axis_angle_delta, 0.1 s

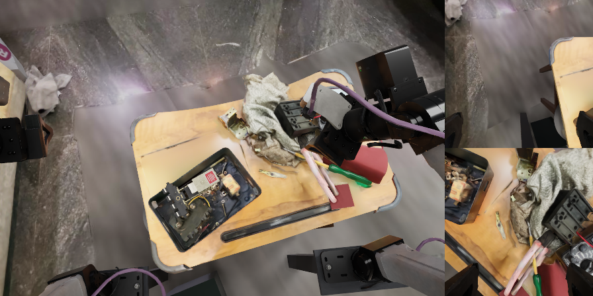R 262 -189 235, 27 36 -89, 81 -58 1, 66. L 279 355 302, 48 -1 -88, 0 -100 1, 90. Camera 53 21 798, 33 -3 -95, -9 -100 0

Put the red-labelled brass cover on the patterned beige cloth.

right position: -0.5 4.1 -1.5; rotation: 0.08 0.01 1.00 14.1; gripper: 6.6
